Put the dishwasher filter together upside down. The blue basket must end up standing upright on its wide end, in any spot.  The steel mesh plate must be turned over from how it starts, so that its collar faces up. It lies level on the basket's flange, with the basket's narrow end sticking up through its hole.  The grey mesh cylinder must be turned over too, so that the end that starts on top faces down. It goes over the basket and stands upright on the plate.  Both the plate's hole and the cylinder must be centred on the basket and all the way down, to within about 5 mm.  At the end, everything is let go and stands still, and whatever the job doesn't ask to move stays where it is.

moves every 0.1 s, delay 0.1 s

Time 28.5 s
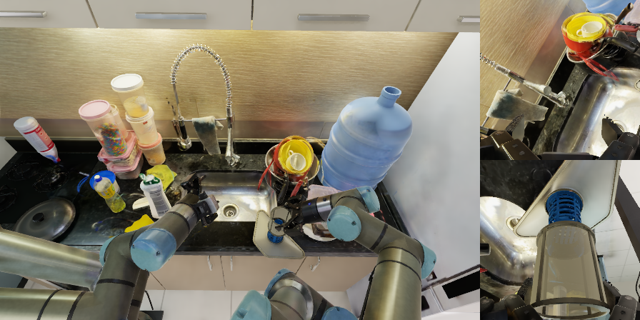C548 R538695348431570518475500403077 L482656356527549583543571444087

R500535500
R500529500
R500525500
R501518500
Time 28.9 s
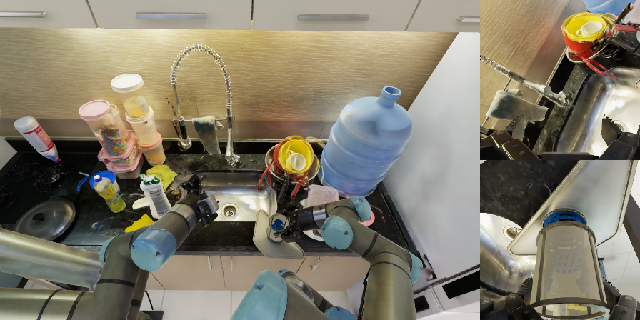C548 R538706348431570518475500403077 L482656356527549583543571444087

R500514500
R500509500
R500507500
R500503500500500501514
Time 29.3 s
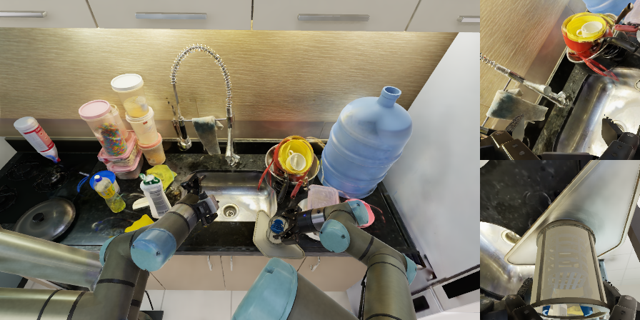C548 R538710348431570518475500403078 L482656356527549583543571444087

R500502500500500501510
R500500501500500500510
R501500501500501500508
hold
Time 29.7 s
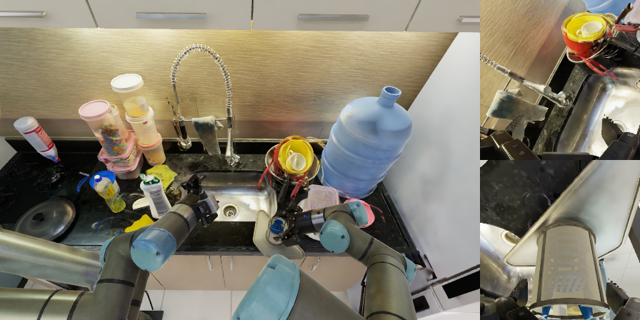C548 R538711348430570518475500403087 L482656356527549583543571444087

hold
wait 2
R502498500
R504496499
R509491498
